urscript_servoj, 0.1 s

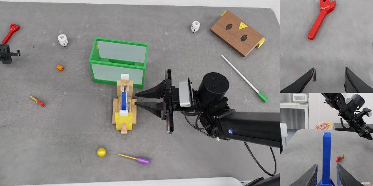R joints 23 91 29 59 -64 -8, 257 -34 173, 6 100 -1, 100 -6 3, 19. L joints 16 111 67 2 11 9, 500 410 57, 73 2 -68, 3 -100 0, 32. Camera 1 4 704, 46 -7 -89, -4 -100 5
servoj([0.3974, 1.5812, 0.5089, 1.0227, -1.1251, -0.1324]) # right
rq_move(212) # right
servoj([0.2869, 1.9367, 1.1673, 0.0305, 0.1870, 0.1561]) # left
rq_move(184) # left

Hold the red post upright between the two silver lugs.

servoj([0.3924, 2.1515, 1.5181, -0.1879, 0.4568, 0.4364]) # left
rq_move(182) # left
